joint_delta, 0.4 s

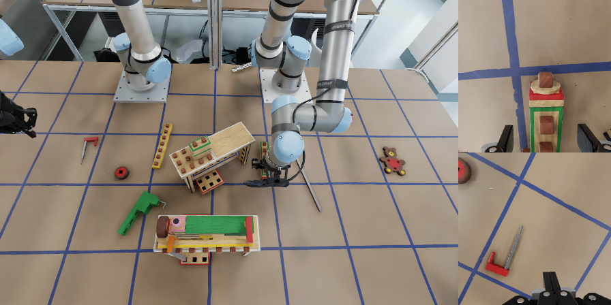R joints 49 -88 108 -111 -89 -70, 457 -587 207, 0 0 -100, 50 -87 0, 0. L joints -93 -114 -106 -64 90 -1, 497 212 39, -25 1 -97, -5 -100 0, 66. Camera 869 24 809, -50 5 -87, 2 100 4

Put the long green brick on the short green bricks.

L500496495510500500499
